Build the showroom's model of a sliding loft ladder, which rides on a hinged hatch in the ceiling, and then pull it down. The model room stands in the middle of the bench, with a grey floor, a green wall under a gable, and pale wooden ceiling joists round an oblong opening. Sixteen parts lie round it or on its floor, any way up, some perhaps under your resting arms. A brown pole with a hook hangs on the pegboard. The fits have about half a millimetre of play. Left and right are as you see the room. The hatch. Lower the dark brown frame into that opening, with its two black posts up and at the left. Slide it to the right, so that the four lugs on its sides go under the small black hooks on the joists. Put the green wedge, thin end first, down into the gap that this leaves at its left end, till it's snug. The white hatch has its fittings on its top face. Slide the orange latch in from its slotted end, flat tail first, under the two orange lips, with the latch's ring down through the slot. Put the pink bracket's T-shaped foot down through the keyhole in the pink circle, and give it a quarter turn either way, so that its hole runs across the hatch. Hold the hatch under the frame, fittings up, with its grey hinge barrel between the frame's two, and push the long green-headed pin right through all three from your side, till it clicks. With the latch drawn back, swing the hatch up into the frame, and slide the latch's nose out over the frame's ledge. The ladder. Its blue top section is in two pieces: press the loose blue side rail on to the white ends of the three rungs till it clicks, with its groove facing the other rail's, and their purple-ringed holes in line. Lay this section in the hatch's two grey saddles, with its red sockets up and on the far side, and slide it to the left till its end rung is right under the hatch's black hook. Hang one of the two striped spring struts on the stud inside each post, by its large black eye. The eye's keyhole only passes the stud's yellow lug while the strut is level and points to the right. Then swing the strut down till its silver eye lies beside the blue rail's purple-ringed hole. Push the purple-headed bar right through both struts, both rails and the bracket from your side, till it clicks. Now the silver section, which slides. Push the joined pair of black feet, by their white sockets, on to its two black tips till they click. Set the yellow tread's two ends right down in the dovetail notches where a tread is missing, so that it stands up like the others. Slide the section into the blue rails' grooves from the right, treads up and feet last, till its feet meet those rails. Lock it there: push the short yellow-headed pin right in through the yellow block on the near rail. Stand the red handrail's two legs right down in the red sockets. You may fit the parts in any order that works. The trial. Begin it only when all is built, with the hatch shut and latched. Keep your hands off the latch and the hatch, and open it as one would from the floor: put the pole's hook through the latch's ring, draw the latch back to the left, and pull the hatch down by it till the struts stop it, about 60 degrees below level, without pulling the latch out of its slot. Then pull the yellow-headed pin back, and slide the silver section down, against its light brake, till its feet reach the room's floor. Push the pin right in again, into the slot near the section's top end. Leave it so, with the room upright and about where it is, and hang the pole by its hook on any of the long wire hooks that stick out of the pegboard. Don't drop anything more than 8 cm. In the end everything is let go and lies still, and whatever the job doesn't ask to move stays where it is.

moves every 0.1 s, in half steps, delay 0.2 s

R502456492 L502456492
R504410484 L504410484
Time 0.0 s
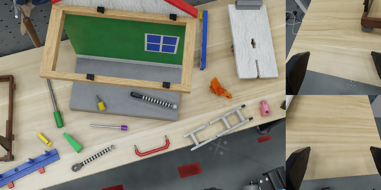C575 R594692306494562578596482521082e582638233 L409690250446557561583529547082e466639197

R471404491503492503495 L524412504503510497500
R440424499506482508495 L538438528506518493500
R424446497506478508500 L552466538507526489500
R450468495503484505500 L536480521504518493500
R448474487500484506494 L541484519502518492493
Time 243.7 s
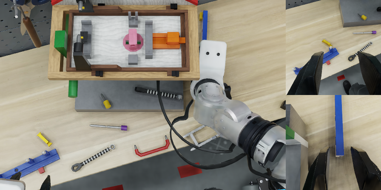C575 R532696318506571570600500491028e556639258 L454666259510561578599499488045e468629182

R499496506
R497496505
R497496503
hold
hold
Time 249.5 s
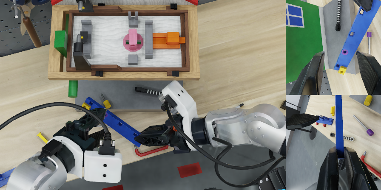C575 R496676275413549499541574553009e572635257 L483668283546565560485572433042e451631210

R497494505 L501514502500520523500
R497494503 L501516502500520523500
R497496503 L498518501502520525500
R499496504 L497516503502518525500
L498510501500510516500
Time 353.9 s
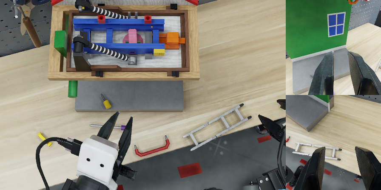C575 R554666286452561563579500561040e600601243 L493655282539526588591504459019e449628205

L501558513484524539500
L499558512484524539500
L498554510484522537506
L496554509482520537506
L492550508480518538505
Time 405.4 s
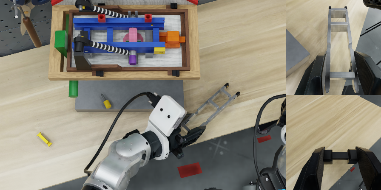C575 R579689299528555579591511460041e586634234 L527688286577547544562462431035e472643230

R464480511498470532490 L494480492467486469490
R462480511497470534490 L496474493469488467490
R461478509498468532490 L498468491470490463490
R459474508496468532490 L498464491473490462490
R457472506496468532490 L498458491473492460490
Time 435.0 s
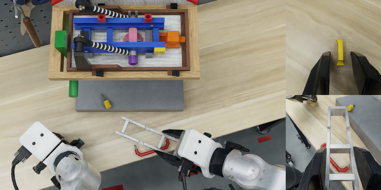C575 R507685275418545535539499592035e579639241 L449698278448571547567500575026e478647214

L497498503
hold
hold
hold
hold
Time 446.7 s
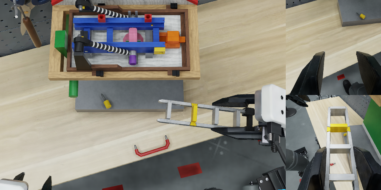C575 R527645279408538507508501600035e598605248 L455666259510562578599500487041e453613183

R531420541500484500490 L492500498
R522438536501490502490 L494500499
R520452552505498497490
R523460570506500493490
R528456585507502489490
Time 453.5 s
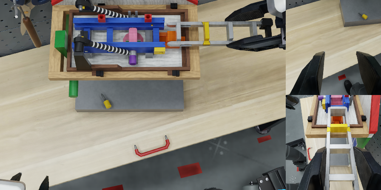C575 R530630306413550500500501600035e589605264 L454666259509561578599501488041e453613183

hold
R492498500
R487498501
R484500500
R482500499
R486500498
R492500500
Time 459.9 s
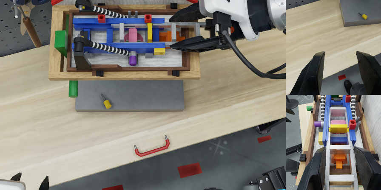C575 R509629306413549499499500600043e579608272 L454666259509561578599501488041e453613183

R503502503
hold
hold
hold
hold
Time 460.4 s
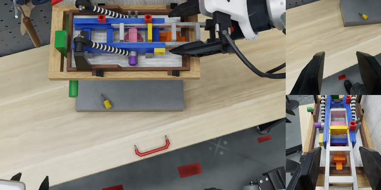C575 R509629306413549499500501600051e580608271 L454666259509561578599501488041e453613183

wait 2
R519502499499500496500
R537502499500500492500
R546502497501500490500
R536500495500498492500
R528498495501496496500
R516498496
R515500500500498498500
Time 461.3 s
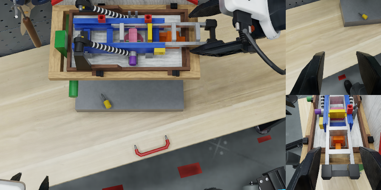C575 R517630306416554499500502600051e583605269 L454666259509561578599501488041e453613183

R516500502
R520502503501500494500
R518502501
R518502501
R518502501503500497500
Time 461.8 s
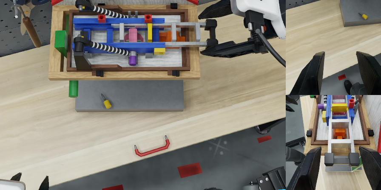C575 R521629305417555498499502600051e585604268 L454666259509561578599501488041e453613183

R510500501
R504500501
hold
hold
R502500500500500498460
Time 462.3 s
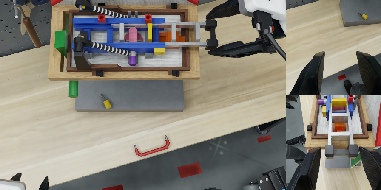C575 R523630305417556498499502600051e586604267 L454666259509561578599501488041e453613183

R502500500500500498460
R502500500500500498460
R500500500500500498460
R500500500500500500460
hold
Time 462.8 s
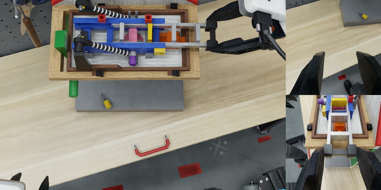C575 R523630305418557499499501600041e585604267 L454666259509561578599501488041e453613183

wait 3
R492498500
R482496499498500500490
R473496499
R468498496
R470500496
R474498497
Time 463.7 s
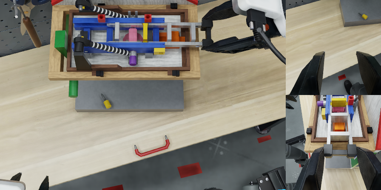C575 R520629305418557498500503600041e584604269 L454666259509561578599501488041e453613183

R476498498
R478498498
R476498496
R476498496
R480498497
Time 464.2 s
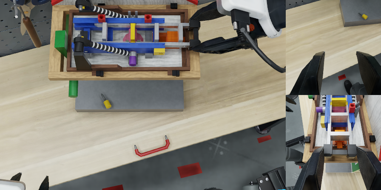C575 R516630305418557498500503600041e582604270 L454666259509561578599501488041e453613183

R486498497
R492498498
R493498496
R493498496
R493498496
R495498497
R495498497
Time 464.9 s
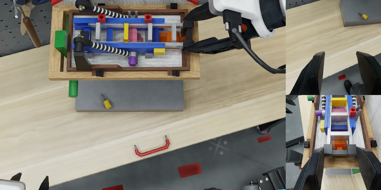C575 R514630305418557498500502600041e581605271 L454666259509561578599501488041e453613183

R497498497
hold
hold
hold
R500498502
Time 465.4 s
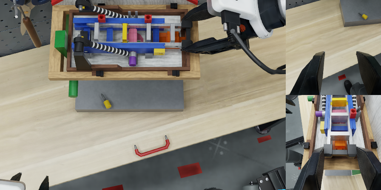C575 R514629305418557498499502600041e580605271 L454666259509561578599501488041e453613183

R499500504498498500490
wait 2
R494500500
R486498498502498500490
R480498499
R480500499
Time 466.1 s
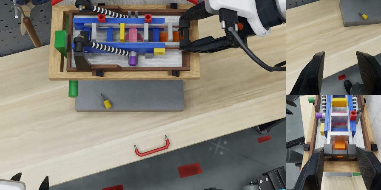C575 R512629305418557497498503600041e579605272 L454666259509561578599501488041e453613183

R484500500
R485500500
R485500500
R484500500
R488500499
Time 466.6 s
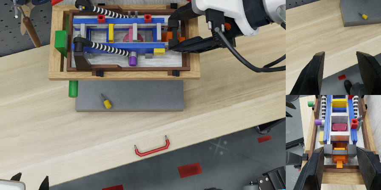C575 R508629305418557497498502600041e577605274 L454666259509561578599501488041e453613183

R494500499
R492498498
R494500499
R498500501500500500490
hold
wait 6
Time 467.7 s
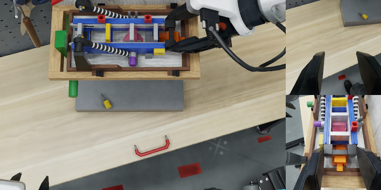C575 R508629305419558497498503600041e576605274 L454666259509561578599501488041e453613183

hold
R498500500
R500500500
R500500500500500500514
R500500500500500500513
R500500500500500500511
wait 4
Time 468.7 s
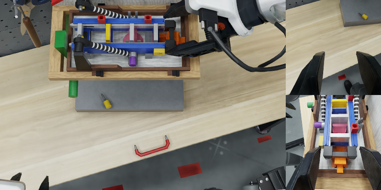C575 R507629305418558497498503600053e576605274 L454666259509561578599501488041e453613184

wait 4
R512492501 L505504505498514508500
R523484500 L511508513498528516500
R529478499 L514514516498536524500
R530476497 L516516517497536526500
R525486484512496511500 L519516515495536528500
R522496471523494522500 L519514515495536528500
R514504460532492529508 L517516513495536530500
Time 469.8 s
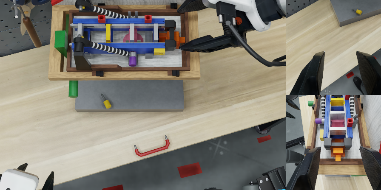C575 R513626306418558498499502600053e580603272 L456667262516564575594514468041e450613188

R506496460537490532508 L515516514495534530500
R507494465539492533510 L515516512495534530500
R510494469542494531507 L515518512493534529500
R515496473544494530506 L517516513493536529494
R517498475545494528500 L517516513492536531494
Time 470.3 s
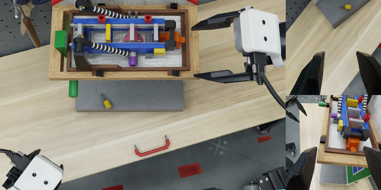C575 R518629297408538506497478597066e591609260 L460669267522570568575533442041e446613196

R517508475542494529500 L518516509492534531495
R517518475538492528500 L518516511492534531500
R512516485524494519500 L518516511492534531500
R508510492513498505500 L516516510490536532500
R505506497 L518518509490536532495
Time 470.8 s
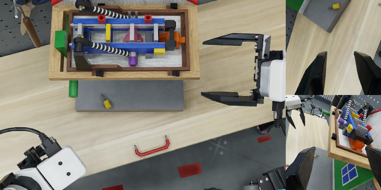C575 R521631292402515510501451587068e593615252 L464672271523577559548544424035e443615204

R505508497 L518518509490534531495
R503508495 L520520509488534530500
R503508495 L520518511488534530500
R501504496 L519520513490536531500
L515522512490534531500
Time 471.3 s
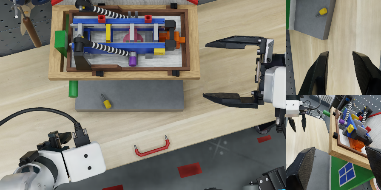C575 R521632292402515510501449586068e593617252 L470674275520586548516545412031e443618213

L515522514490534531500
L514520516490534531500
L514520518492536531500
L515518520493538529500
L513518522495538530500
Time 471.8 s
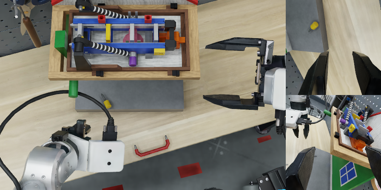C575 R521632292402516510501449586068e593617251 L474678278513592537483539409031e445621224

L513516524495536530500
L512514526496536530500
L512510528496538530500
L509510529499538529500
L509508529499538529500
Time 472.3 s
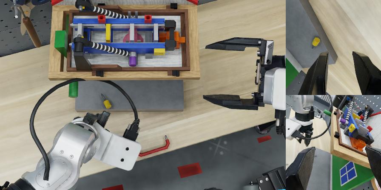C575 R521632292402516510501450586068e593617251 L478682282505595530454529416031e449623233

L509508531499538529500
L509504531499538529500
L502502523499524520500
L501500521500522516500
L502496525502522517500
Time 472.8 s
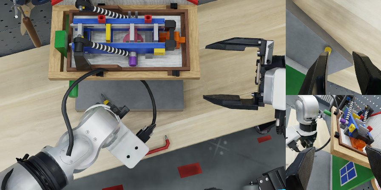C575 R521632292402516510501450586068e593617251 L482685287495596527426515434031e454623242

L503494528502524517500
L501494521503516513500
L498494522503516513500
L502492525502520515500
L503492530502524517500
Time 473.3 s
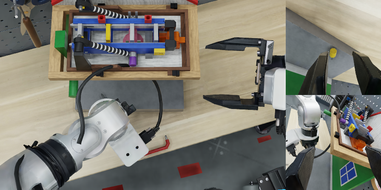C575 R521632292402516510501450586068e593617251 L483686289490596527417507445031e457622247

L498492522501518513500
L496492517502510507500
L498490516505504503500
L500488516505502503500
L500488516506500501500
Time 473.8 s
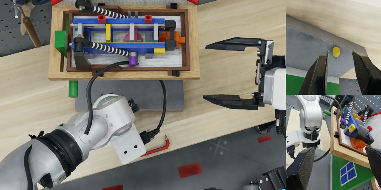C575 R521632292402516510501450586068e593617251 L483686291487595527411500454031e460621249

L500488515
L499492510
L500494508
L500496506
hold
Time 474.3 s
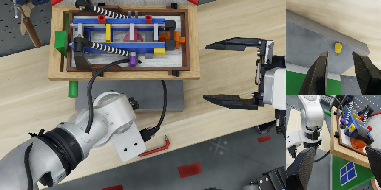C575 R521632292402516510501450586068e593617251 L483685292486595528411501454031e460621249

hold
hold
L499510504
L498518508500496500500
L496522507
L495518503
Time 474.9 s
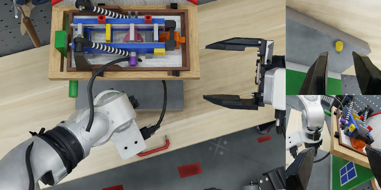C575 R521632292402516510501450586068e593617251 L483686294486595529411501454031e460621250

L494516500
L496516499
L496520501
L496520501
L496518499
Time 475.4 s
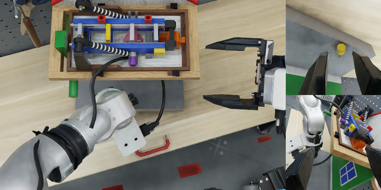C575 R521632292402516510501450586068e593617251 L482689295485594529412501453031e463622251

L497512497
L499508498
L499506496
L499504496
L499504496
